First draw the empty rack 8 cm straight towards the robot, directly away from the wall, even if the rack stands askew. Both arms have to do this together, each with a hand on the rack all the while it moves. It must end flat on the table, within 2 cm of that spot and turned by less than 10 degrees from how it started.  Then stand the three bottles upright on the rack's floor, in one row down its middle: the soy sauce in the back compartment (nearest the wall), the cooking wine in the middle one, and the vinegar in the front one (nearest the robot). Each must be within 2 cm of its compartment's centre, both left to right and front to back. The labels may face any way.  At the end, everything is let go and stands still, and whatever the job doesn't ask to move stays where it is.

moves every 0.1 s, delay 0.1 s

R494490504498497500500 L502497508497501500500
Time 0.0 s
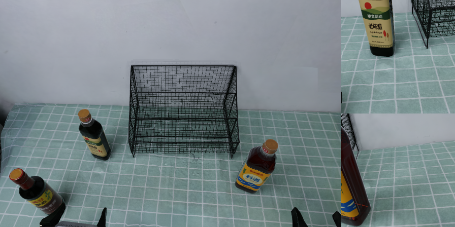C552 R589660296501529596600509496100 L450661300506538592599505491100

R488479509495493499500 L505495516494501500500
R482468514494490498491 L507489525493502500491
R480461517495489498491 L510482531493502499491
R479460519495489498500 L511481534493502499495
R485472514497492498500 L508486525495502499500
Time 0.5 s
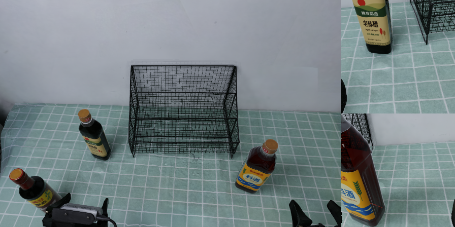C552 R583652300491537592599509506091 L451660307507548587599506489092

R485476515496493498494 L509488525495501499493
R483477517494492497494 L510489528494501499493
R480471521493491497500 L511486533493501499500
R485478515495493497500 L509488525496500499500
R484480517495494497493 L509488526496500499493
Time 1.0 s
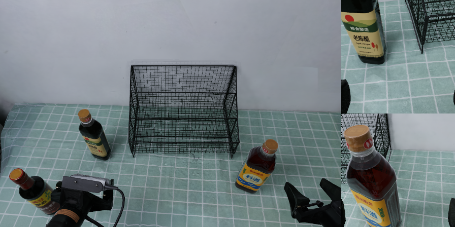C552 R577640307482543588598507517086 L455655318508557582599505487085

R482480521494494497493 L509490528494500499493
R479475526493494497500 L511489532492500499500
R486481520495497497500 L508493523494500499500
R486484522495498497492 L509494523495499499493
R484486526495498497492 L510494526494499499493
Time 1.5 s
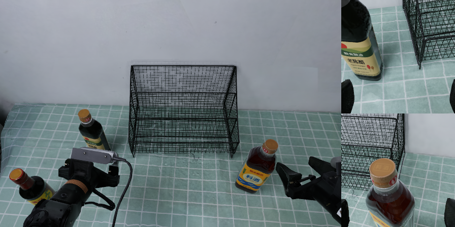C552 R570631315476551583597506524077 L458651329508562578599505486078

R481483532494497496500 L511490531494499499500
R486487524496498497500 L508493523496499500500
R487490526496499497493 L508494523496499499493
R485493530496500497493 L509492526496498499493
R482490536496501496500 L511490532496498499500
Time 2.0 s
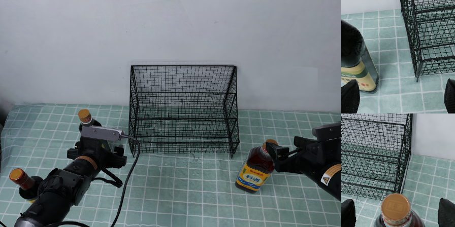C552 R563627326476558578596505526067 L462648339507567574599504487068

R488494527497501497500 L509493523497498499500
R489497528498502497492 L508494523497498499493
R488500533497503497492 L509493526497498499493
R485500539497504498500 L511491531498497499500
R490500529498503498500 L509493523
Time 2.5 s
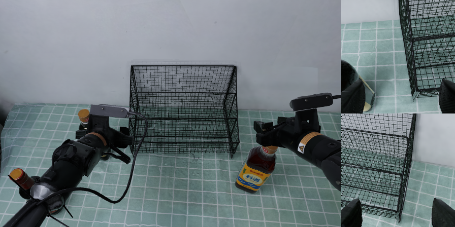C552 R557625339479563575597504524057 L465644351506569572599503490060

R491503529499504498493 L508493523499498500493
R490505533499505498493 L509492526499497500493
R488507540499506498500 L511490532499497499500
R491506529499505498500 L508493523500497499500
R492508529499505498494 L508494523500497499493
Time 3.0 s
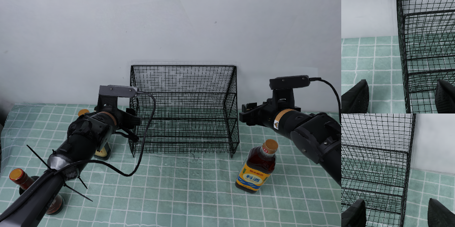C552 R553628353485565574598502518051 L469640362503569572600502493054

R492509532500506498494 L509493526501496499493
R492511536500507498500 L511491530502496499500
R494509528500505498500 L509493523501497499500
R496508524500505499494 L507494519501497500493
R497507521501504499494 L506495517501497500493
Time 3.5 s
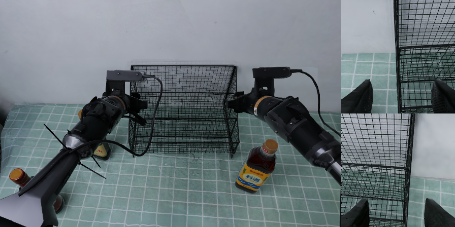C552 R550633366491567574599501510044 L472637372501567574600502497046

R497506520501504499500 L506496516501497500500
R497506517501504499500 L506497514
R498504514501503499500 L505497512501498499500
R499503511501503499500 L505498509
R499502510 L505498508
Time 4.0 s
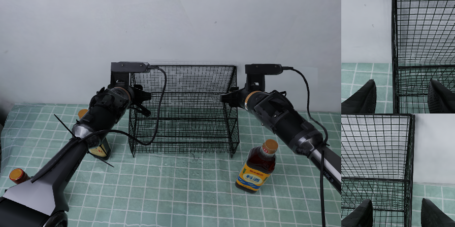C552 R548637373495567574600501506040 L474635378499566575600502500041

R499502509 L505498508501499500500
R499501509501502499500 L504498507
R499501509 L504498507501498500500
R500500507 L503499505
R501499504 L503500503
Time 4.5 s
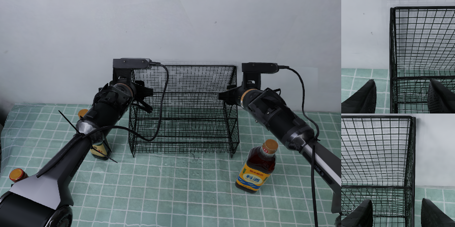C552 R548638376497566575600501504040 L475634381498564576600502501041

R501498502 L503501502
R501498502 L503501501
R502498502 L503501501
R501498501 L502500501
hold
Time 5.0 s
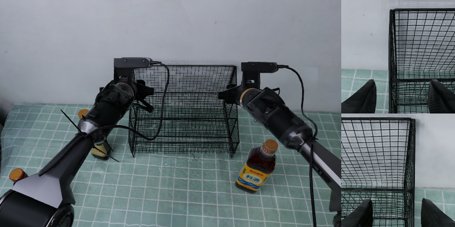C552 R548638377497566575600500503040 L475634382498564577600502502041

hold
hold
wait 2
R503503510498501499500 L497504509499500500500
R506507519 L494507519497500500500
R509512529496500499495 L492513528496500500494
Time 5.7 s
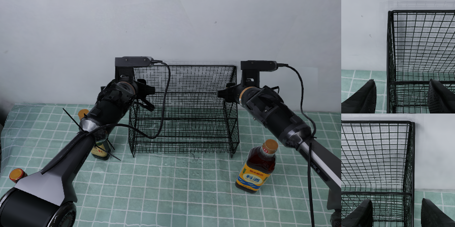C552 R548638379498566575600500503040 L476634383497565576600502502041

R512516533495500500495 L488516532495500499494
R510512524496500500500 L490513522497500499500
R508512521497500500500 L492512520
R506511520 L494511519498500499500
R506511520498500500500 L494510520
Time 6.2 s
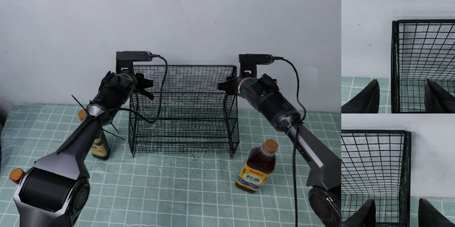C552 R550643389499569572600499503035 L474640394497568573600502502036

R506509514 L494508513
R506508511498500501495 L494508510499500500494
R504506510499500501495 L495507510499500500494
R504506510 L496506510
R504506509 L496506508
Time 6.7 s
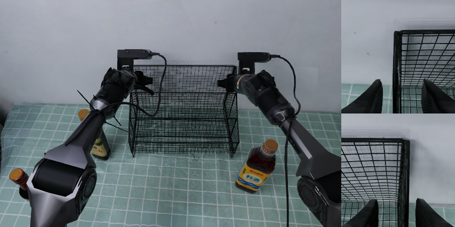C552 R551647395498571571600500503031 L473644400497569572600503501031

R504506508 L496505507
R504505508 L496505507
R504505508 L496505507
R504504506 L495504506
R504502504499500500489 L496501504500500499490
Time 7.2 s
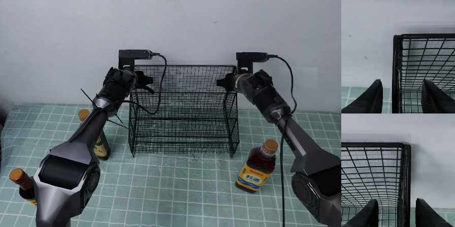C552 R551650398498571571600500503030 L473647403497569572600503501031

R504500502500500500489 L496499503500500499490
R504499501500500500495 L497498501500500499495
R504499501 L497499501
R504499501 L496500500
R504499501 L496500500
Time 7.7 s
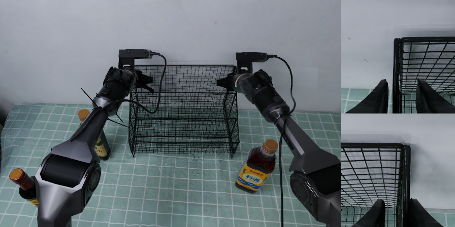C552 R552651399499571570600499502020 L473647403497569572600503501021

R502499500500499501480 L497500500500500499479
R500499500500499501480 L498500500500500499479
R499498500500499501493 L500499500500500500493
R497498499
R497499499
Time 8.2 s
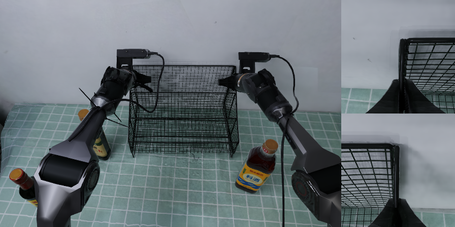C552 R553651399498571570600500502002 L471647404498570572600502502002

R498499499
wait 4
R499499485 L499500485
R498500472 L497501472
R497501466 L496501465
R496499476 L497501475
R497499480 L497501479
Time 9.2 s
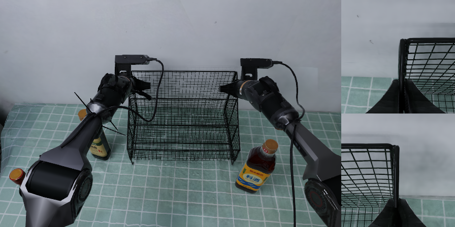C552 R553651391497572570600501503002 L471647396498570571600501501002

R498500482 L498501480
R498500481 L498501480
R498499484 L498500483
R498499487 L498500486
R498499489 L498500488
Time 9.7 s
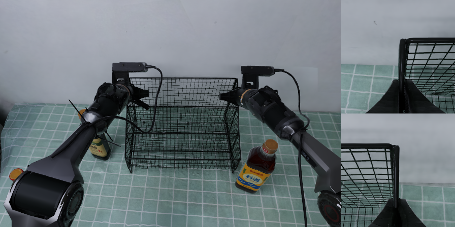C552 R552651384497572570600501503002 L470647389498570571600502501002

R499499490 L498500489
R499499491 L498500489
R499499491 L498500489
R498499493 L498500491
R499499496 L498500494
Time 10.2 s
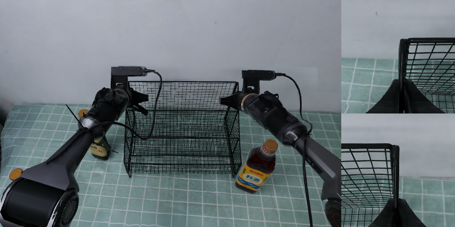C552 R552651380497571570600501503002 L470647385498570571600502501002

R499499498 L498500497
R499498499 L499500498
L499500498
L499500498
hold
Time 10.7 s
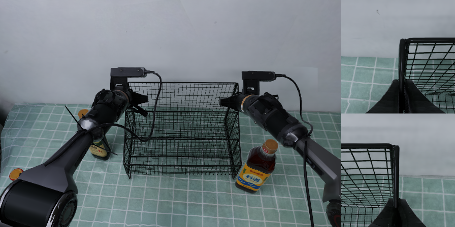C552 R552651379497571570600501503002 L470647384498570572600502502002

hold
hold
hold
hold
R501499500501501499526 L500500500500500499526
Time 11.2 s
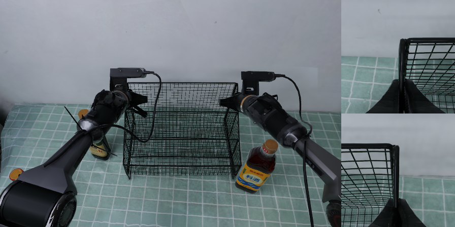C552 R551651379498571570600501503002 L470647383497570572600502502002

R501499500501500499526 L500500500500500499526
R501500500500500500517 L500499501501500500517
R501503501 L501499501
R501505501
R500504500
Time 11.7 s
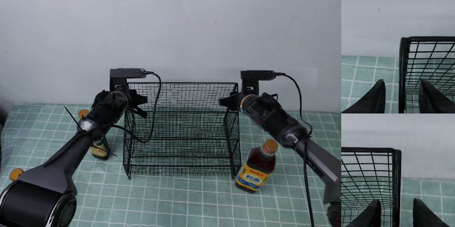C552 R551649379498570571600499503026 L469647383497570572600502502026

R499504500
R500499497 L499491493
R501493493 L498483485
R502487488 L494478475502500500506
R502482484501499500500 L490477468502499500506
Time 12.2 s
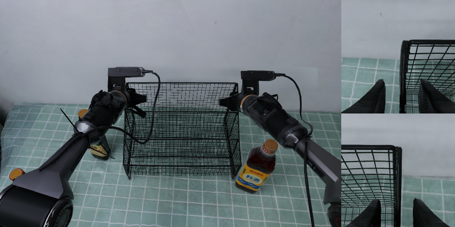C552 R551649378498571570600500503026 L469643381498568573600501502028

R503481482 L489480466
R502482479501497500508 L486482465502498501500
R502483476501496500508 L484484464502498501500
R503483475501495500500 L482485463503498501500
R503484474501494500507 L480485464503497501507
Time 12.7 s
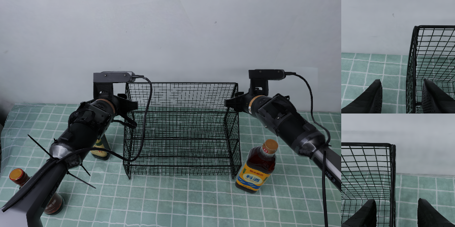C552 R553641371496570572600500505034 L465633367498564577600500503032

R503485473502493500507 L478485464504497501507
R504485473503493500500 L477485465504496501500
R504487474504493501505 L477487464504496501505
R504488474505493501505 L476488464505496501500
R505490474506494501500 L476490464504496502500
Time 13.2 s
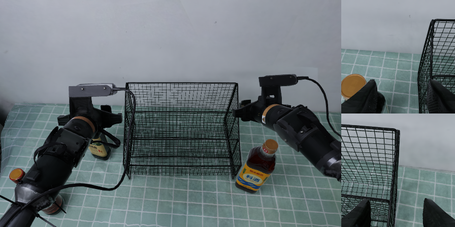C552 R554635359490568573599500514044 L456625352495558582600500506041

R508491474506495501505 L475493464504495502505
R509492474507496502505 L475494464503495502505
R509492474507496502500 L474497463503495502500
R508493474507496502505 L474500463502494502505
R508493474507496502500 L474504463501494501505
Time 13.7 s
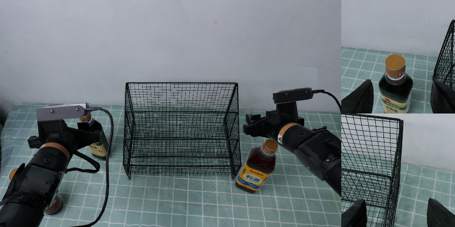C552 R557632347484563576598500520051 L446620337489550586599501513047

R508494474507496502500 L475506463501493501500
R509494474508497502500 L475509463500492501506
R509495474508497502500 L474512464500491500506
R509495474508497502500 L474513465500490500500
R509495474508497502508 L475515465500489500506
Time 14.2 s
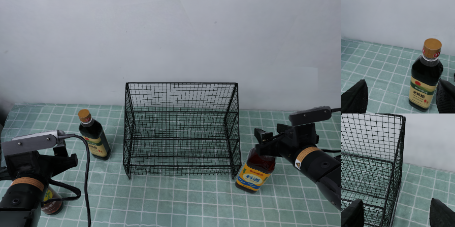C552 R560631335479555581597500525054 L434621323478545586597501524056

R509495474508497502508 L477516467499488500506
R508496477507498502500 L479516471499488499500
R505497483505498502500 L484513478499491499500
R505497486504499502500 L487513483498492499505
R504497487504499501500 L490512486498493499505
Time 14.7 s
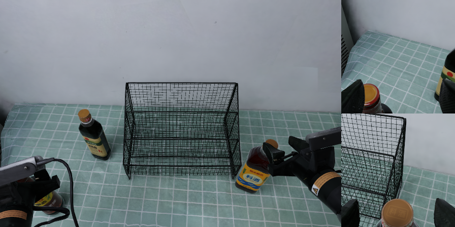C552 R563629326476548584596500528062 L424624311464542583592501540062

R504498487504499502500 L491512488498494498500
R503498489504499501500 L492511489498495498500
R502498492504499501500 L494509491498496498500
R502498493503499501500 L495508492498497499500
R501498493503499501500 L496508493499497498500
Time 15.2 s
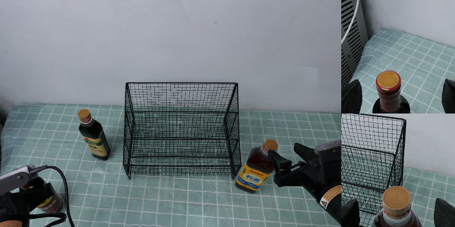C552 R564629321475545586596499529062 L420627307456542580588501548065

R501498493503499501500 L496509494499497498500
R501499494503499501500 L496509494499497498500
R501499496 L497507496
R500499498 L499504498
L500503500
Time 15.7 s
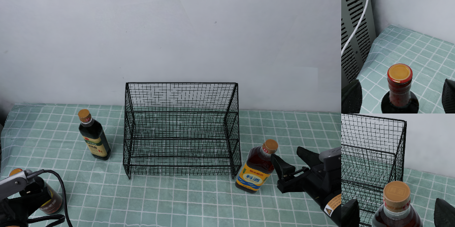C552 R565628318474543587596499530062 L418628304453542578586501552065

L501503500
L501504500
L501504500
L501503500
L500502500
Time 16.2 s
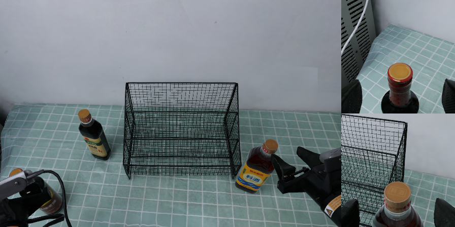C552 R565628318473542587595499530062 L418629304453542577586501552065

hold
hold
hold
hold
L497507504
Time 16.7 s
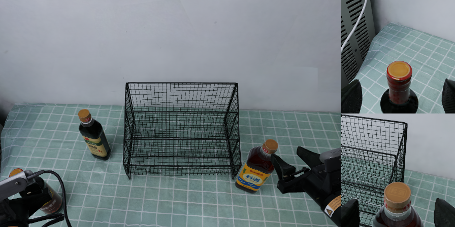C552 R565628318473541587595499530062 L418629304453543577586501551065

L494513508500499500500
L490520514500497500500
L487521517500496501500
L488518517501495502500
L492510513501496502500
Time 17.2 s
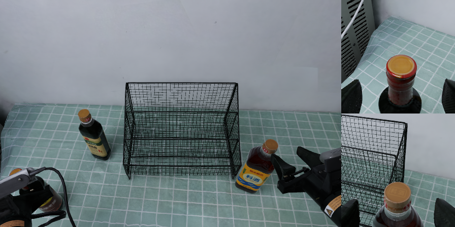C552 R565628318473541587595499530062 L415636308453545576585500553065

L493505512502497502487
L493503512502497502487
L494504513502498501493
L496504512
L497503511
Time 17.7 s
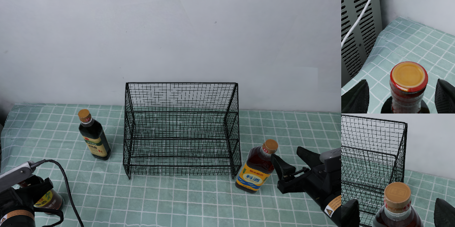C552 R565628318473541587595499530062 L411639312448544573581500558053

L498503510
L497504509
L496504508500500501500
L498503506
L499502504
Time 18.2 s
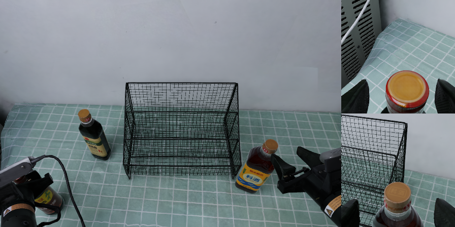C552 R565628318473541587595499530062 L409641315448544573581500558053

L501501503
L502502502
L502502502
L501502501
L501502501
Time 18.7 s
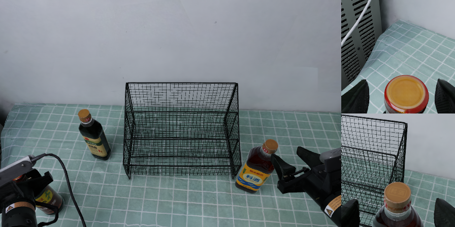C552 R565628318473541587595499530062 L409641316447543573581500559053

hold
hold
hold
hold
L500500500500500500460
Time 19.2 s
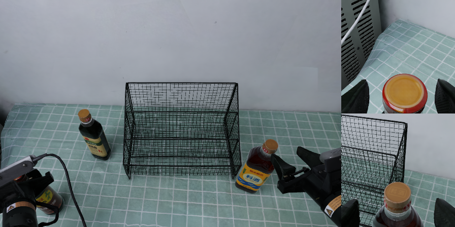C552 R565628318473541587595499530062 L409641316448543573581500558053

L500500500500500500460
L500500500500500500462
L500500499500500500472
L500500499500500500472
L500500499500500500472
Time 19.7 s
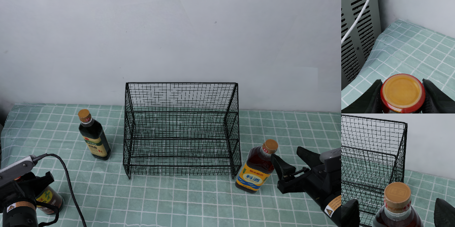C552 R565628318473541587595499530062 L410641317448543573582501558030

L499488499
L500476499
L499456500
L499437501
L500420504505501503490
L501427508509503505490
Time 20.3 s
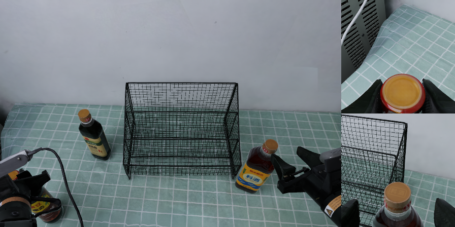C552 R565628318473541587595499530062 L409638314448555566580503560029

L501418510513504506490
L501411510513503507490
L500423508512503507490
L500417507513502508490
L500433507513503508490
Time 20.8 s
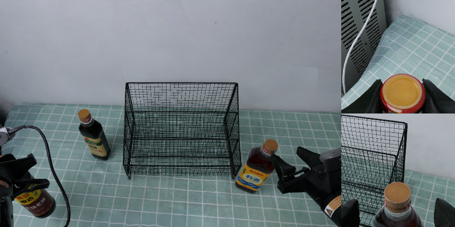C552 R565628318473541587595499530062 L409621315450556566581502559029

L500445505512502507490
L500455505512502508490
L500459505512502507490
L499459505513502508490
L499457505514502508490
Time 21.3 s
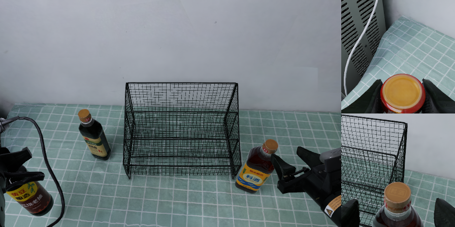C552 R565628318473541587595499530062 L410616315451557566581502559029

L499460505513502508490
L500468504511501506490
L501480502507501504490
L501491500504500502490
L500498500
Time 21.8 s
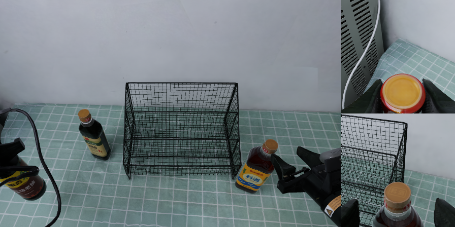C552 R565628318473541587595499530062 L409606317449547572582501558029

hold
hold
hold
hold
hold
